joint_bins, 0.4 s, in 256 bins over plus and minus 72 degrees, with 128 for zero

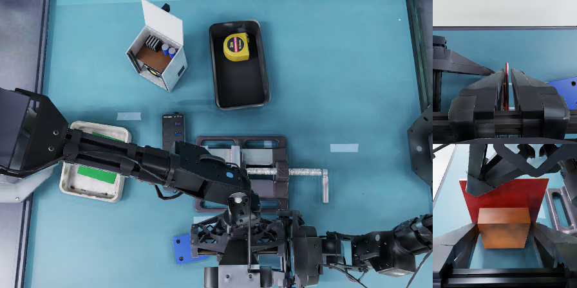R joints 39 28 39 50 -50 -20, -197 -38 48, 0 92 -38, 100 0 0, 54. L joints -11 31 -10 -40 64 95, -219 -10 99, -60 -1 -80, 0 100 -1, 6. Camera -152 4 806, 22 3 -98, 0 -100 -3

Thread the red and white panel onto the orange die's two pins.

128 128 128 128 128 128 147 128 128 129 127 127 129 74
